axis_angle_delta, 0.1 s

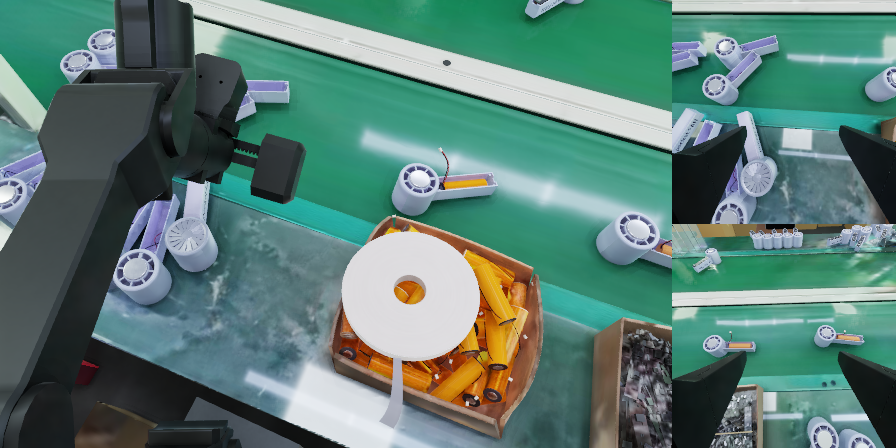R 353 -311 279, 75 0 -66, -1 -100 -2, 86. L 311 421 173, 54 10 -84, 10 -99 -5, 86. Camera 58 190 614, 43 18 -88, 38 -92 0

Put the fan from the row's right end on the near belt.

right gripper: 8.6
left position: -4.5 4.1 -5.1; rotation: -0.33 0.83 0.44 8.4
